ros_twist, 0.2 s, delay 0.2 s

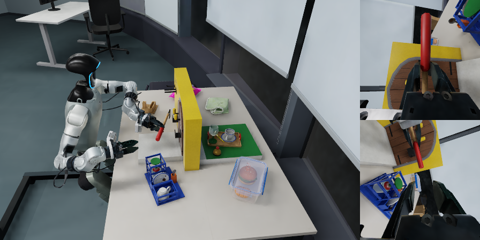R 246 -255 201, 92 39 -7, 18 -25 95, 32. L 360 -128 189, 75 -65 -9, -14 -3 -99, 18. Camera 367 -1108 909, 6 82 -57, 100 -8 0

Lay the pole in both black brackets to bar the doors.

right_twist: {linear: {x: -0.001, y: 0.000, z: -0.003}, angular: {x: 0.15, y: 0.03, z: -0.04}}
right_gripper: {position: 0.034}
left_twist: {linear: {x: 0.021, y: 0.028, z: -0.003}, angular: {x: 0.01, y: -0.08, z: 0.13}}
left_gripper: {position: 0.000}
